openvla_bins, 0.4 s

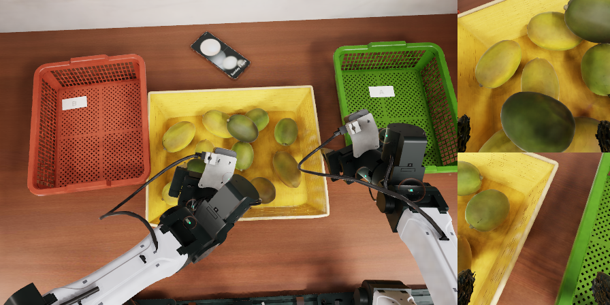R 245 -17 814, -26 -40 88, 91 -41 9, 86. L -48 43 794, -9 -48 87, 95 22 22, 88. Camera 898, -1 -35 -94

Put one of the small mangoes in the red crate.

119 111 138 97 140 91 231 163 119 135 98 119 124 240
